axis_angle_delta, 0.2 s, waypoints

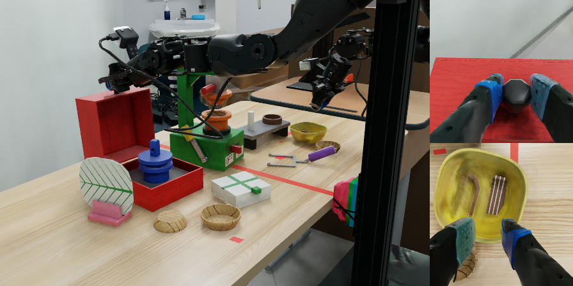R 282 -299 96, 41 -1 -91, -3 -100 -1, 18. L 548 192 221, 90 -9 -42, -9 -100 1, 20. Camera -266 912 470, 56 -75 -34, -80 -60 -1

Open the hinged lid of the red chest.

right gripper: 1.8
left position: 0.0 0.0 0.0; rotation: -0.03 -0.88 -0.47 0.1; gripper: 1.7
